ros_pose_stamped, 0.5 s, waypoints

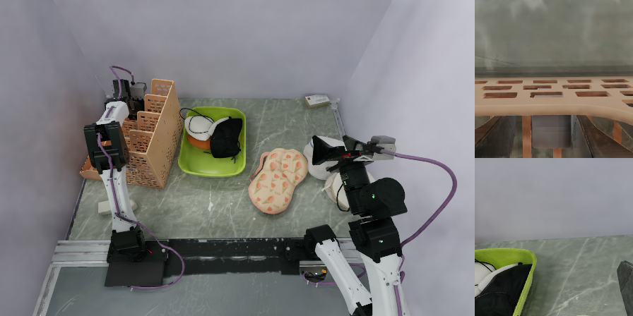R 191 -270 430, 97 13 20, 18 -96 -20, 90. L 582 370 45, 63 -14 -76, -14 -99 7, 35. Camera -188 1 957, 52 -4 -85, -2 -100 4
right_pose: {position: {x: 0.1906, y: -0.2704, z: 0.4298}, orientation: {x: -0.631, y: 0.022, z: -0.764, w: 0.133}}
right_gripper: {position: 0.0900}
left_pose: {position: {x: 0.5823, y: 0.3699, z: 0.0452}, orientation: {x: 0.937, y: -0.055, z: 0.339, w: 0.057}}
left_gripper: {position: 0.0353}

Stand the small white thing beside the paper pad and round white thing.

left_pose: {position: {x: 0.5797, y: 0.3701, z: 0.0501}, orientation: {x: 0.939, y: -0.054, z: 0.334, w: 0.058}}
left_gripper: {position: 0.0000}
